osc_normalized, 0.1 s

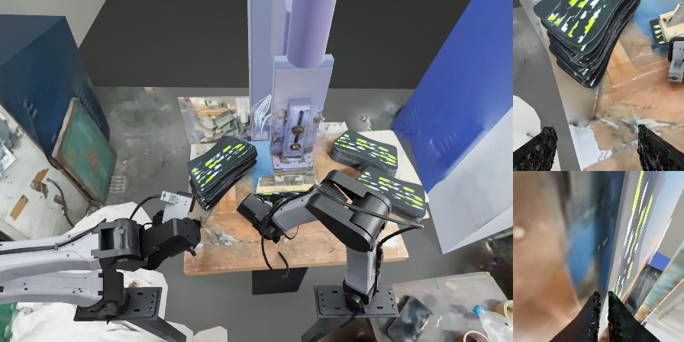R 295 -156 16, 75 -40 -52, 57 1 82, 9. L 168 122 149, 73 -20 -65, -28 -96 -1, 58. Camera -176 -43 853, 57 -1 -82, -1 -100 0

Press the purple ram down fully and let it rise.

[-0.017, -0.004, 0.002, 0.000, 0.000, 0.000, 0.74, 0.000, 0.000, 0.000, 0.000, 0.000, 0.000, -0.22]
